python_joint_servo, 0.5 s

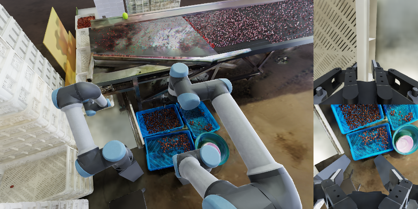R joints -205 -118 115 -89 -90 19, 250 -55 628, 3 0 -100, -3 -100 0, 85. L joints -193 -25 94 -176 -92 97, 547 721 94, 28 12 -95, -88 -35 -30, 20. Camera -191 16 1292, 56 3 -83, 5 -100 0
right.servo_j([-3.578, -2.051, 2.014, -1.556, -1.577, 0.324])
right.gripper.move(0.085)
left.servo_j([-3.360, -0.438, 1.633, -3.068, -1.604, 1.695])
left.gripper.move(0.020)

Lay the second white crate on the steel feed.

left.servo_j([-3.367, -0.428, 1.599, -3.052, -1.601, 1.691])
left.gripper.move(0.000)
